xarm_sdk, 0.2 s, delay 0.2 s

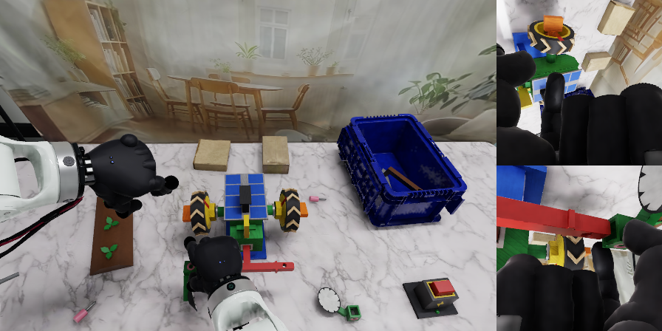R 357 97 128, 14 63 -76, -99 7 -13, 21, tips -13 -142 195, -3 -164 188, -30 -137 94, -13 -136 82, 2 -128 80. L 413 167 279, 3 -1 -100, 75 -67 2, 21, tips -30 152 184, -20 170 179, -29 139 86, -18 136 76, 1 130 70. Camera 86 -10 715, 68 0 -73, -1 -100 0
right.set_servo_cartesian([357.2, 96.6, 128.2, -170.3, 39.4, -87.7])
right.set_gripper_position(200)
right.move_thumb(-13.4, -141.9, 195.4)
right.move_index(-3.0, -163.9, 187.9)
right.move_middle(-29.6, -137.4, 94.5)
right.move_ring(-13.3, -136.4, 82.4)
right.move_little(1.9, -128.4, 80.1)
left.set_servo_cartesian([413.2, 166.8, 278.9, 178.7, -0.7, 48.3])
left.set_gripper_position(190)
left.move_thumb(-30.2, 151.9, 183.8)
left.move_index(-20.0, 169.9, 179.0)
left.move_middle(-29.0, 139.0, 85.6)
left.move_ring(-17.9, 135.9, 75.7)
left.move_little(0.9, 130.2, 69.6)

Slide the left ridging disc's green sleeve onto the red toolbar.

right.set_servo_cartesian([358.1, 76.5, 128.6, -170.2, 39.2, -87.6])
right.set_gripper_position(119)
right.move_thumb(-13.5, -141.8, 195.5)
right.move_index(-3.1, -164.1, 188.0)
left.set_servo_cartesian([413.2, 167.0, 278.7, 178.8, -0.7, 48.3])
left.set_gripper_position(223)
left.move_thumb(-29.5, 152.5, 183.4)
left.move_index(-19.5, 169.1, 178.6)
